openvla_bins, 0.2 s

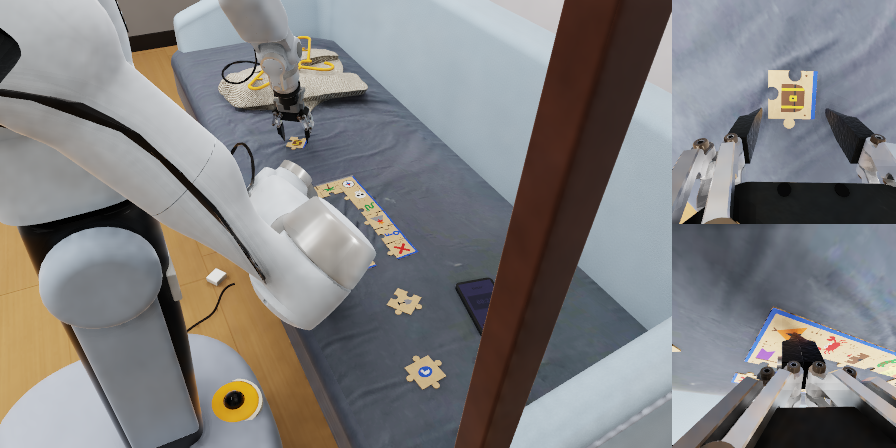R -7 88 1157, 31 44 84, -78 -39 49, 0. L -109 -229 1520, 7 58 81, 98 12 -17, 63. Camera 823, -1 -77 -64

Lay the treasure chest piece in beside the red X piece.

128 128 128 128 128 128 0 128 128 128 128 128 128 169
